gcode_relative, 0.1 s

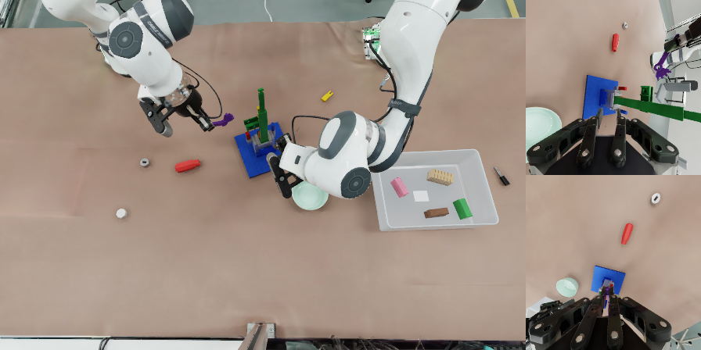R 429 -132 248, -4 24 -97, -81 -57 -11, 8. L 479 68 174, -54 -41 -73, -64 -35 68, 29. Camera 871 50 1022, -35 -4 -94, 0 100 -4

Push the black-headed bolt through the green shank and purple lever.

T1 G91 G1 X0.7 Y0.3 Z-1.1 A-0.1 B0.8 C-1.8 S0.0
T2 G91 G1 X0.4 Y0.2 Z-0.3 A0.0 B0.0 C0.2 S29.0
